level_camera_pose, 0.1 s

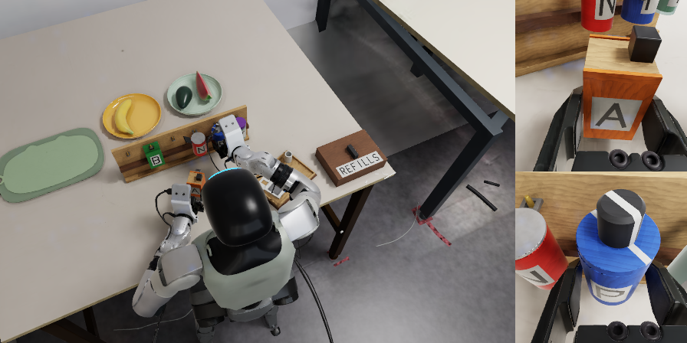R -108 999 756, -49 40 77, 85 3 52, 48. L -176 1042 611, 17 19 97, 99 0 -17, 42. Camera 1104, 0 84 54, 100 -1 0
R473750439451540577585503552048 L456761403517519597599500483042

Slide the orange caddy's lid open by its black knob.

R473750439451540578585503552004 L457760403517518597599499483000
